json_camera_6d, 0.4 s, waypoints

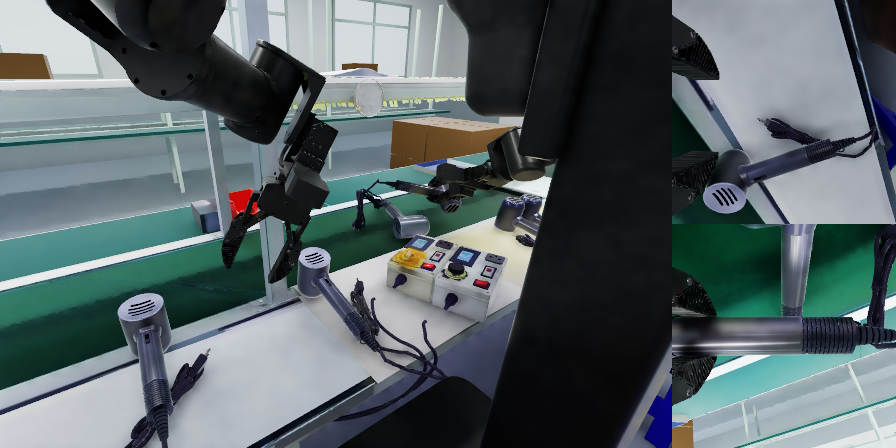R 322 -107 1118, -42 10 90, 9 -98 15, 33. L -140 76 551, -46 87 20, -86 -37 -34, 65. Camera 459, 0 -92 -40
{"right": {"position": [0.322, -0.107, 1.118], "rotation": [-0.905, -0.143, -0.401, 0.089, -0.985, 0.150], "gripper": 0.033}, "left": {"position": [-0.140, 0.076, 0.551], "rotation": [0.223, 0.331, -0.917, -0.862, -0.373, -0.344], "gripper": 0.065}}

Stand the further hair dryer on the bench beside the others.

{"right": {"position": [0.294, -0.118, 1.138], "rotation": [-0.918, -0.064, -0.392, 0.014, -0.991, 0.130], "gripper": 0.000}, "left": {"position": [-0.141, 0.075, 0.551], "rotation": [0.224, 0.331, -0.917, -0.861, -0.373, -0.345], "gripper": 0.066}}
